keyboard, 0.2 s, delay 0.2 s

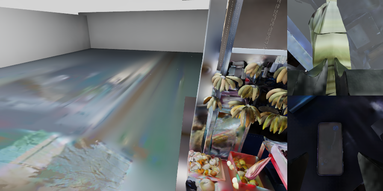R 2570 940 2999, 72 48 50, 56 4 -83, 86. L 1491 850 2728, -33 87 -37, -60 11 79, 10. Camera 1298, 0 41 91, 100 0 0

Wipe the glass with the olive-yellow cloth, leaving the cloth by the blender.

L> a4 s13 e8 x10
